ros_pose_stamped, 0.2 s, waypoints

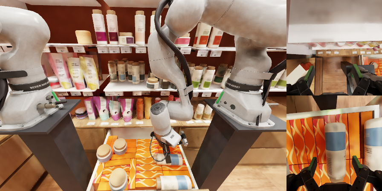R -64 -162 267, -1 -24 -97, -100 6 0, 87. L 137 683 956, 49 -1 -87, 1 -100 2, 91. Camera -427 -3 851, 89 -3 -46, -2 -100 1
right_pose: {position: {x: -0.0635, y: -0.1619, z: 0.2667}, orientation: {x: 0.682, y: -0.722, z: 0.085, w: 0.087}}
right_gripper: {position: 0.0865}
left_pose: {position: {x: 0.1365, y: 0.6830, z: 0.9565}, orientation: {x: 0.968, y: 0.009, z: 0.251, w: 0.008}}
left_gripper: {position: 0.0907}

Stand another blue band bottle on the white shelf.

right_pose: {position: {x: -0.0664, y: -0.1592, z: 0.2376}, orientation: {x: 0.682, y: -0.722, z: 0.082, w: 0.088}}
right_gripper: {position: 0.0861}
left_gripper: {position: 0.0908}
